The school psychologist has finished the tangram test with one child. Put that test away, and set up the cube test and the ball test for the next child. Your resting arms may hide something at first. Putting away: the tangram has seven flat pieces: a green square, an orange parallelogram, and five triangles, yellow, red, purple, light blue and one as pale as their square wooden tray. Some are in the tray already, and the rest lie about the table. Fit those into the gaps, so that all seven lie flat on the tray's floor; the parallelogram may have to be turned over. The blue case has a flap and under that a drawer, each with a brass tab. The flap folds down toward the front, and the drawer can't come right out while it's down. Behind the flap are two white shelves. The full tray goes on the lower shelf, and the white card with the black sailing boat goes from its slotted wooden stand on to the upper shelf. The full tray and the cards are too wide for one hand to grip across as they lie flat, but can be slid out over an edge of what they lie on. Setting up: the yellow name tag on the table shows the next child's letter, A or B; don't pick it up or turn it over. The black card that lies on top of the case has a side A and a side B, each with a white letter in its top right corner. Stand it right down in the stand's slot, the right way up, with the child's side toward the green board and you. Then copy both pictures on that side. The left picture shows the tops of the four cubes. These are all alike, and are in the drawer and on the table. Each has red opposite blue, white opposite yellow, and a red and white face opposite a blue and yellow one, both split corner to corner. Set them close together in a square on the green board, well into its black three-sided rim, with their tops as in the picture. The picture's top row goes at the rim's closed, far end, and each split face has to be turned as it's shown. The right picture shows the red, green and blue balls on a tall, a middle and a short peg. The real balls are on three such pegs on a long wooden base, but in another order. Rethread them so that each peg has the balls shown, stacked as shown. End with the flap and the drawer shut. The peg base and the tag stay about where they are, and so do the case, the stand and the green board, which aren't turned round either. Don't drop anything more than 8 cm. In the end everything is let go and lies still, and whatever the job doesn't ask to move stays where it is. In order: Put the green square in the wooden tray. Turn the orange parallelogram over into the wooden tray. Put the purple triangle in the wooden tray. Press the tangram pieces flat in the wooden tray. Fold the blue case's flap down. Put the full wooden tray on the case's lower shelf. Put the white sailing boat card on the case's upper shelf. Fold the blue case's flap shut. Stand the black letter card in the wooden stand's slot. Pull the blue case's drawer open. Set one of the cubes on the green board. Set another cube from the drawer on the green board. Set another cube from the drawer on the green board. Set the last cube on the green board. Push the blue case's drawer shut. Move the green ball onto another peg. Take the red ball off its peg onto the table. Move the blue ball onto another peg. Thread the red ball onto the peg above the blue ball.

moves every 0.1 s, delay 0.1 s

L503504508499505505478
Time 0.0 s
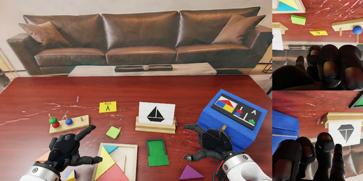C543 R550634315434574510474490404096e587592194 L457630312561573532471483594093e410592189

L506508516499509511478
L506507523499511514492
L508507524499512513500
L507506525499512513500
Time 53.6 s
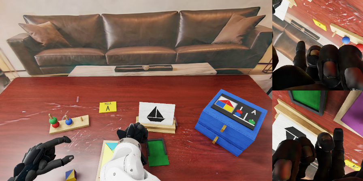C543 R498649325501600499460500408048e548598231 L444622306587529540458503591049e430594176

R500504500
R500505500
R500506499
R500500500500500500500
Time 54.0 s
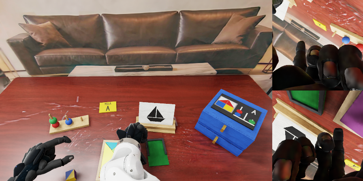C543 R497649325501600501460501408048e547598231 L444622306587529540458503591049e430594176

R500500500
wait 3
R500498499
R499495499
R499493499
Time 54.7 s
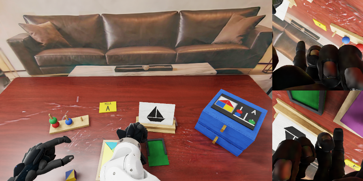C543 R498649325501600500460500409048e547598231 L444622306587529540458503591049e430594176

R499492500
R499493501
R499493501
R501494503
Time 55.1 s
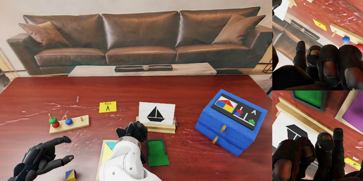C543 R497647325501600500460500409048e548598232 L444622306587529540458503591049e430594176

R502496505
R503497506
R504498507
R505500507
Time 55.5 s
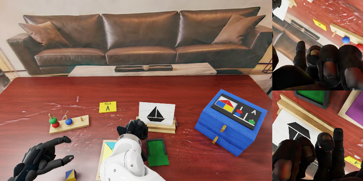C543 R498645327501600500460500408048e548598232 L444622306587529540458503591049e430594176

R504501506
R502503503
R500505501
R500504500
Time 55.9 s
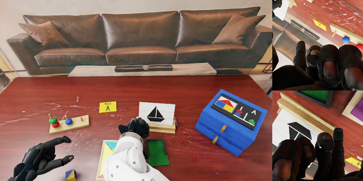C543 R499646328501600500460501408048e548598233 L444622306587529540458503591049e430594176

R499503500
R499503500
R499504500
R500504500
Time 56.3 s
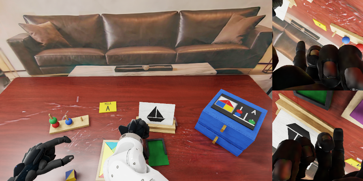C543 R499647329501600501460501408048e548598233 L444622306587529540458503591049e430594176

R500505499
R500507499
R501508498
R500500500500500500500
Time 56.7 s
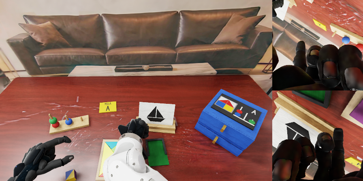C543 R499647329501600502460502408048e548598233 L444622306587529540458503591049e430594176

R500500500
hold
hold
hold
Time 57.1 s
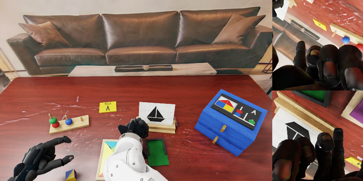C543 R499647330501600502460502408048e548598233 L444622306587529540458503591049e430594176

R500495499
R499489498501500500500
R495489491506500498500
R491493483509500496500
R491500483506499497500
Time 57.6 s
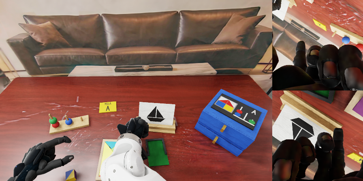C543 R498644328503600507459508409048e548598232 L444622306587529540458503591049e430594176

R492500487505499498500
R494499489506500498500
R493500488505499499500e492504483
R494501489503499499500e491504482
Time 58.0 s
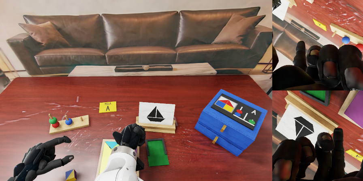C543 R496644323508598516461518410048e548599228 L444622306587529540458503591049e430594176

R496503491
R496503494
R496503496
R496504495
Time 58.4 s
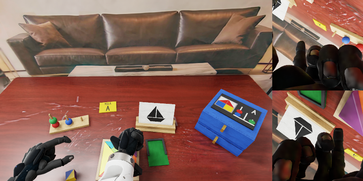C543 R495645320508598517461519410048e545600223 L444622306587529540458503591049e430594176

R497503495e491501488
R498502497e492501489
R499502498
hold
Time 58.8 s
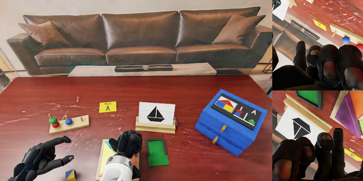C543 R494646319508598518461519410048e543601221 L444622306587529540458503591049e430594176

hold
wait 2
R502500499
R505500498
R506500499
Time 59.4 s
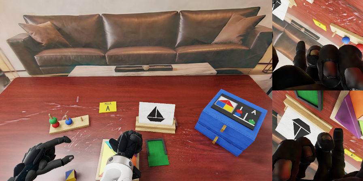C543 R494646318508598517461519410048e544601220 L444622306587529540458503591049e430594176

R507501499
R507500499e500501490
R506500499e498501489
R506501498
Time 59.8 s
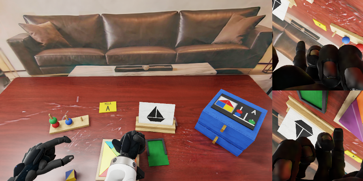C543 R497646318508598517461519410048e545601218 L444622306587529540458503591049e430594176

R506500498
R506500498
R506500499
R507501499
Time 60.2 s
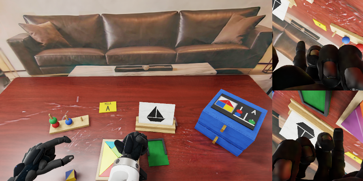C543 R499646317508598517461519410048e545602216 L444622306587529540458503591049e430594176

R506501499e499501493
R504502499e497500493
R502503499
R501504500
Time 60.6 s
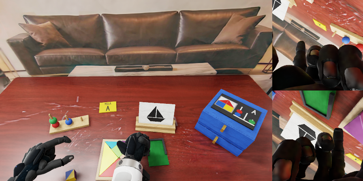C543 R501647317508598518461519410048e546602214 L444622306587529540458503591049e430594176

R500505500
R500506500
R500507500
R500500500
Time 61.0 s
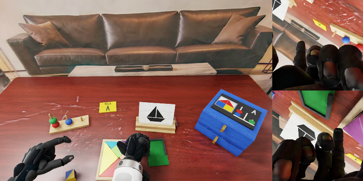C543 R500648317508598519461520410048e545602214 L444622306587529540458503591049e430594176

R500500500500500500500
hold
hold
hold
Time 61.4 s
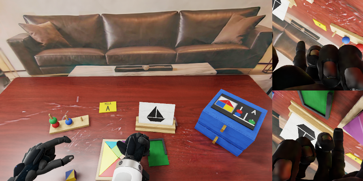C543 R500648317507598519461520410048e545602214 L444622306587529540458503591049e430594176

hold
R499502498
R498503495499500499500
R498503495
R497504494
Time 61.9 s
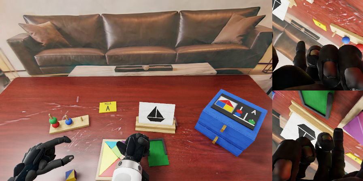C543 R500648317508598519461521410048e545602214 L444622306587529540458503591049e430594176

R496504492
R496504491e493500491
R497504493e493500492
R499504495
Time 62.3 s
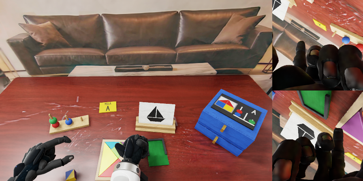C543 R499648315509598520461521410048e544602213 L444622306587529540458503591049e430594176

R500504497
R500504497
R500503497
R500503497
R500504497
R500504498
R500491498498501500481
R501479498498500500481
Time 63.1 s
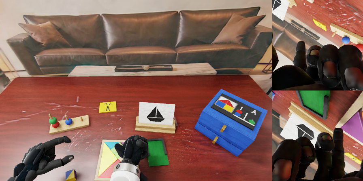C543 R499648315509598518461520410044e544602212 L444622306587529540458503591049e430594176

R514476502501494499493
R528481505502489497500
R530489505502491496500
R529487506503491496500
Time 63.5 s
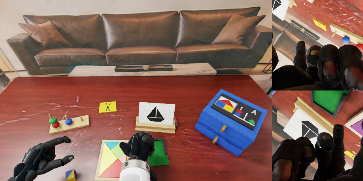C543 R506642315510598518471520406031e553602210 L444622306587529540458503591049e430594176

R532486505502488495500
R531487505502490495500
R530486506503490496500
R532487506502488496500
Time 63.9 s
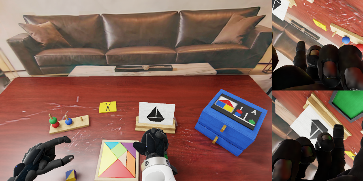C543 R517638316513597521487523403031e568601208 L444622306587529540458503591049e430594176

R531488506502490495500
R530487506503490495500
R532486505502488495500
R532488505502490495500
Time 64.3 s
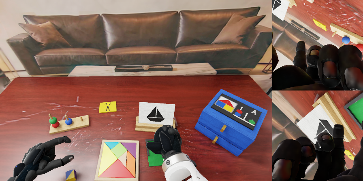C543 R529635318515596524504524403031e582596208 L444622306587529540458503591049e430594176

R530487506503490496500
R532487505502488495500
R531488505502490495500
R530487505502490495500
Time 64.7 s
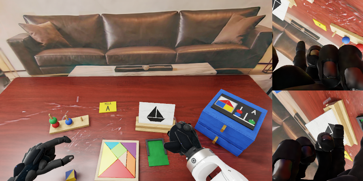C543 R542631319517594529521525406031e596587207 L444622306587529540458503591049e430594176

R531487505502488495500
R530488506502490495500
R531490505502490495500
R534489505502488495500
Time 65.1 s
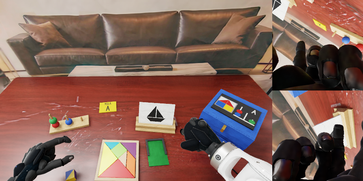C543 R554627321517593534540525412031e607577208 L444622306587529540458503591049e430594176

R533490505501490495500
R532490505501490495500
R530489506502489495500
R530489507502491495500
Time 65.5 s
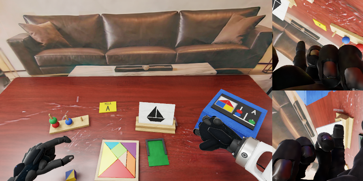C543 R565624322517591537554523419031e613569208 L444622306587529540458503591049e430594176

R517492505501495497500
R514493504501496498500
R513493504501495498500
R516493505502495497500
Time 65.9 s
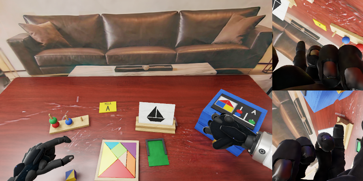C543 R573622323517590539561521424031e616564210 L444622306587529540458503591049e430594176

R512494504502496498500
R509495503501497498500
R507495503501497499500
R506495503501497499500
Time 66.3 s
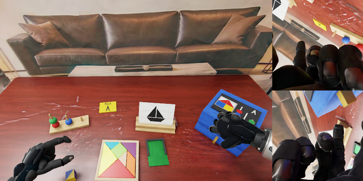C543 R577620324518589541566520428031e617562211 L444622306587529540458503591049e430594176

R507497502
R506496502501497499500
R505496502501497499500
R503497502
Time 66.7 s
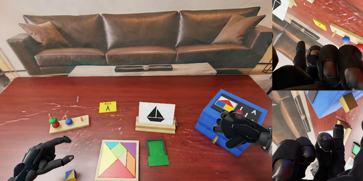C543 R580620324517589542569520430031e617561212 L444622306587529540458503591049e430594176

hold
hold
R499498501
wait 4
R500505503
R501509506
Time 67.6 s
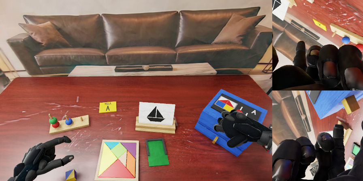C543 R580619325517589543569520431031e617561212 L444622306587529540458503591049e430594176

R502511506
R501506504
R501505504
R501506504
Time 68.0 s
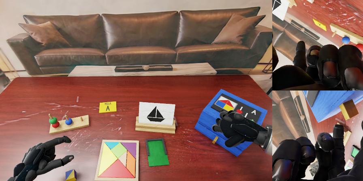C543 R581622326517589543569520431031e616564214 L444622306587529540458503591049e430594176

R501507504
R501506504
R501506504500499501500
R500505503
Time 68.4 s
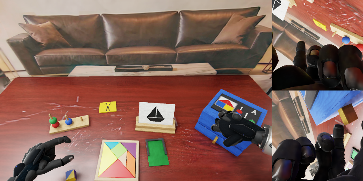C543 R581624328517589543570520431031e615566215 L444622306587529540458503591049e430594176

R500503502
hold
hold
hold
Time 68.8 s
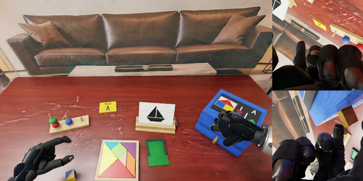C543 R581625329516589543570520432031e614566216 L444622306587529540458503591049e430594176

R500501499500500500495
R500501500500500500495
R500501500500500500492
R500500500500500500492
R500500500500500500492
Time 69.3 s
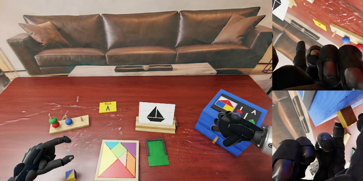C543 R581626329516589543570520432020e614567216 L444622306587529540458503591049e430594176

R500500500500500500493
R500500500500500500494
R500500500500500500495
R500499500500500500495
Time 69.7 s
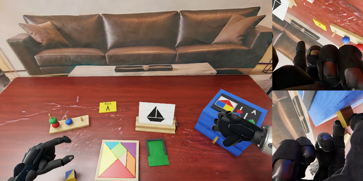C543 R581626329516589543570520432010e614567216 L444622306587529540458503591049e430594176

R500499500500500500495
R500500500500500500495
R496503495504501497506
R491507490507503493500
R488512487508503492500
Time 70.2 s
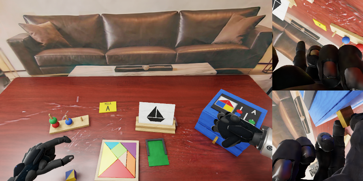C543 R581626328520586547569521431010e614567215 L444622306587529540458503591049e430594176

R488515486507501493500
R489518488506501493500
R490521489506502492500
R492523491506503493500
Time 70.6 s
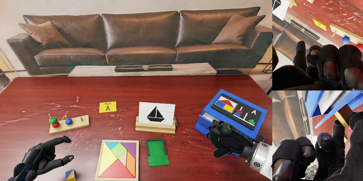C543 R577630325532576556570521432009e614568210 L444622306587529540458503591049e430594176

R495523492506503493500
R498523495507503493506
R500522497506503493500
R501516498503502496500
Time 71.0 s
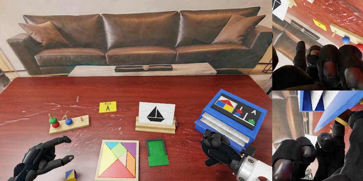C543 R575638323541565563570521432008e610573208 L444622306587529540458503591049e430594176

R503513499503502497500
R504513500503502496500
R504513501503502496500
R504511501502502496500
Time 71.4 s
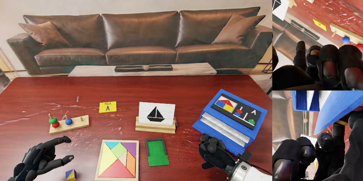C543 R575642323546559566570522432008e608576208 L444622306587529540458503591049e430594176

R504510501501502498500
R504509500
R504509500
R503509500500501499500
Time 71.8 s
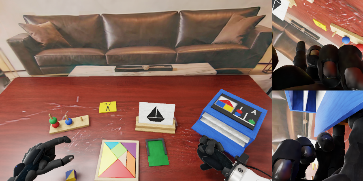C543 R576645324548557567570522432008e606578209 L444622306587529540458503591049e430594176

R503507499
R502504499
R502504498
R502504498
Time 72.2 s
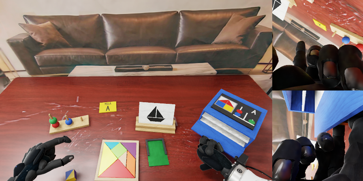C543 R576646324548556567570522432007e605579209 L444622306587529540458503591049e430594176

R502504498
R502504498
R502504498
R502504498
R502504498499500499524
R502504498499500499524
R501503499499501499511
hold
